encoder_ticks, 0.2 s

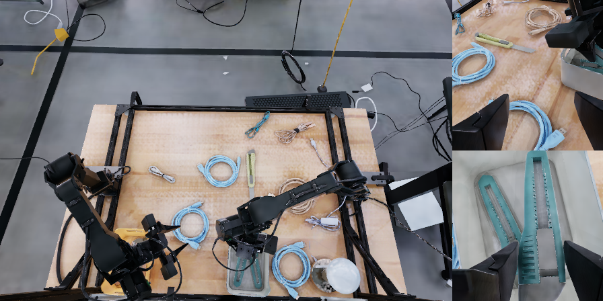R joints 22 120 96 -53 -21 -50, -220 -58 88, -41 7 -91, 23 97 -3, 35. L joints -53 102 79 -57 -59 -75, -195 139 185, 44 -73 -51, -87 -49 -5, 49. Camera -295 4 1033, 41 1 -91, 2 -100 0
2299,3410,3145,1449,1809,1476,35,1446,3205,2942,1399,1378,1198,49

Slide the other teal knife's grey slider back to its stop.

2302,3416,3139,1457,1818,1478,0,1446,3205,2942,1399,1378,1198,50
